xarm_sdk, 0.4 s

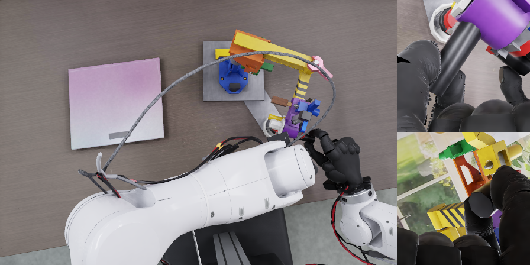R 368 -214 185, 49 87 -12, -83 42 -36, 15, tips 15 -129 192, 16 -158 188, -2 -123 118, 10 -123 107, 23 -120 99. L 348 -134 215, 54 27 -80, -36 -78 -51, 13, tips -15 129 193, -17 151 191, -27 122 117, -12 121 111, 6 120 104. Camera 347 50 1167, 8 -1 -100, -16 -99 0
right.set_servo_cartesian([367.7, -214.2, 184.6, -108.1, 68.0, -46.2])
right.set_gripper_position(133)
right.move_thumb(15.2, -129.3, 191.8)
right.move_index(15.7, -157.5, 187.8)
right.move_middle(-2.5, -122.6, 118.2)
right.move_ring(10.1, -123.0, 107.3)
right.move_little(23.4, -120.4, 98.9)
left.set_servo_cartesian([348.1, -133.7, 215.3, -147.7, -18.7, -36.4])
left.set_gripper_position(122)
left.move_thumb(-14.8, 129.1, 192.9)
left.move_index(-17.1, 151.3, 191.2)
left.move_middle(-27.4, 122.2, 116.5)
left.move_ring(-11.8, 120.6, 111.4)
left.move_little(6.1, 119.5, 103.6)

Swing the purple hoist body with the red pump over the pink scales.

right.set_servo_cartesian([381.8, -220.6, 186.2, -107.7, 68.0, -45.8])
right.set_gripper_position(0)
right.move_thumb(14.8, -129.0, 192.0)
right.move_index(15.4, -158.2, 188.3)
right.move_little(23.5, -120.3, 99.1)
left.set_gripper_position(0)
left.move_thumb(-15.6, 128.8, 193.2)
left.move_index(-17.4, 151.7, 191.5)
left.move_middle(-27.5, 122.3, 116.4)
